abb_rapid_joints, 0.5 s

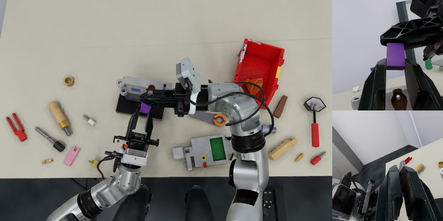R joints -69 -29 9 22 56 60 60, 317 52 237, -6 100 1, 87 5 -48, 5. L joints -20 35 -44 -31 -1 -1 46, 297 54 204, 85 -18 49, -9 -97 -21, 20. Camera 137 -6 823, 26 2 -97, 8 -100 0
T_ROB_R: MoveAbsJ [-69.3,-29.3,8.8,22.2,55.8,60.0,59.8], vmax, fine, tool0;
T_ROB_R: g_MoveTo 4.7;
T_ROB_L: MoveAbsJ [-19.9,35.2,-44.2,-30.7,-0.5,-1.2,45.6], vmax, fine, tool0;
T_ROB_L: g_MoveTo 19.6;

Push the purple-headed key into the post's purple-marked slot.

T_ROB_R: MoveAbsJ [-69.3,-29.3,8.8,22.2,55.8,60.2,60.1], vmax, fine, tool0;
T_ROB_R: g_MoveTo 0.0;
T_ROB_L: g_MoveTo 30.5;
